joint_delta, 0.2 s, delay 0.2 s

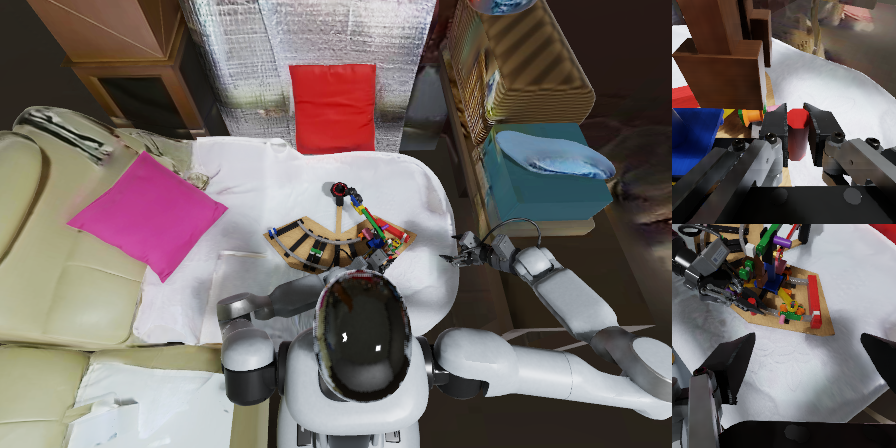R joints -5 -11 -55 107 56 -2 -35, 407 -349 304, 50 54 -67, 78 -62 8, 83. L joints 30 -69 50 -84 -39 7 -8, 449 -198 122, 48 -77 -43, -84 -54 2, 16. Camera -80 34 1396, 47 -1 -88, -2 -100 -1

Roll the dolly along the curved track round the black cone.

R500500500500500500500501 L501500499501497500503520
